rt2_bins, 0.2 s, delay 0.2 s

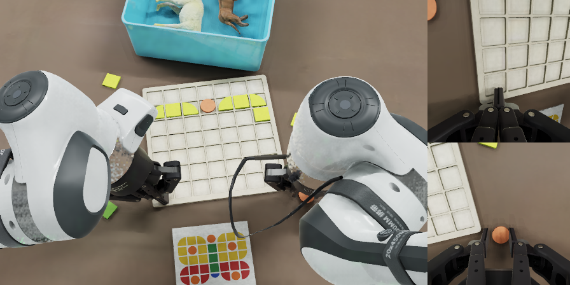R 356 -116 19, 16 -2 -99, -3 -100 2, 31. L 330 104 19, 7 -36 -93, 16 -92 37, 0. Camera -2 1 860, 46 3 -89, 7 -100 0

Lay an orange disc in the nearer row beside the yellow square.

0 128 128 128 127 128 128 164 128 128 128 128 128 128 254
